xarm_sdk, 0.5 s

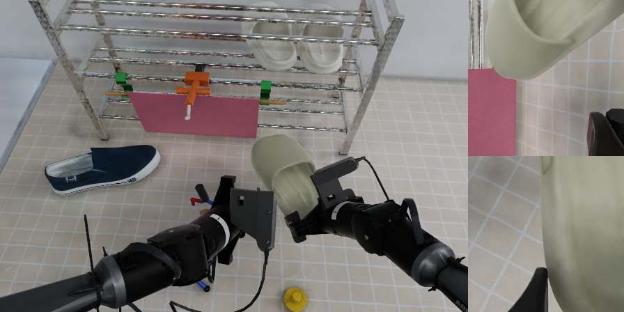R 346 -116 116, 49 28 -83, 49 -87 0, 92. L 309 23 178, 66 -28 -69, -73 -1 -69, 15. Camera 10 11 764, 58 5 -81, 8 -100 0
right.set_servo_cartesian([345.7, -115.7, 115.7, -179.9, -34.1, 29.3])
right.set_gripper_position(786)
left.set_servo_cartesian([309.3, 22.5, 178.2, -135.2, -12.3, -100.9])
left.set_gripper_position(126)

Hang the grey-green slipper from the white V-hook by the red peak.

right.set_servo_cartesian([366.7, -94.5, 103.9, -180.1, -35.7, 46.2])
right.set_gripper_position(434)
left.set_servo_cartesian([309.5, 22.6, 178.4, -135.2, -12.4, -100.9])
left.set_gripper_position(0)
